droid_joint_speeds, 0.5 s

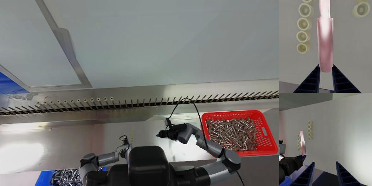R joints -23 -75 32 -128 -79 55 -41, 291 -160 223, 21 48 -85, 1 -87 -49, 41. L joints -30 29 -69 -109 22 94 3, 190 101 32, 12 12 -99, 13 -99 -10, 24. Camera 66 11 1425, 45 -3 -89, -6 -100 0

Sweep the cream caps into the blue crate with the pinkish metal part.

[0.00, 0.00, 0.00, 0.00, 0.00, 0.00, 0.00, 0.59, 0.03, 0.23, -0.02, -0.09, 0.01, 0.09, 0.04, 1.00]
